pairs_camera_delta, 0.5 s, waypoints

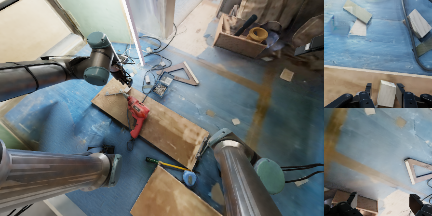R 453 -167 300, -2 -15 99, -100 -5 -3, 87. L -241 -159 665, 1 32 95, 89 42 -15, 46. Camera 646, -1 -33 -95

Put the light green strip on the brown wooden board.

L: position x=+32 y=-124 z=+43 rotation rx=-0.4 ry=-16.4 rz=-47.9 grip=-10
